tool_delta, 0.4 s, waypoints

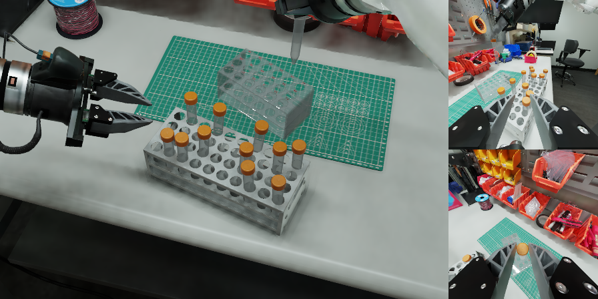R 113 513 639, -28 69 67, 92 0 38, 20. L -119 601 511, 94 35 3, 3 2 -100, 26. Camera 765, 0 80 60, 100 0 0

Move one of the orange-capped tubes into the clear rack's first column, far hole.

R469516526497499501494 L447503515487501503501
